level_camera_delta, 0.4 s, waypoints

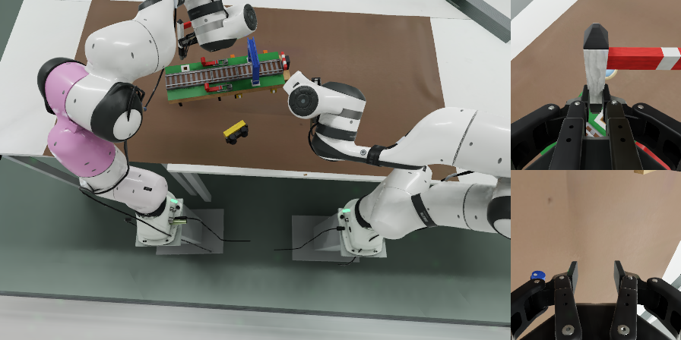R 221 848 513, 30 82 49, -2 -50 86, 45. L -252 845 753, -72 62 31, 61 36 71, 16. Camera 1042, 1 95 30, 100 -1 0

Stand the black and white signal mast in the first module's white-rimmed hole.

R500500500500500500501 L499506489515470502484
